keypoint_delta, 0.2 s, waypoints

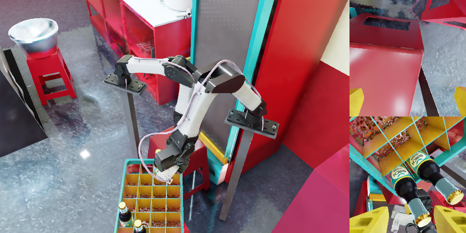R -12 915 621, -24 91 33, -82 -37 43, 44. L 26 1118 869, -3 100 -5, -73 -6 -68, 90. Camera 817, 0 72 70, 100 0 0

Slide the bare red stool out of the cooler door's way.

R494477512487501500487488508 L523527506501498489514501487
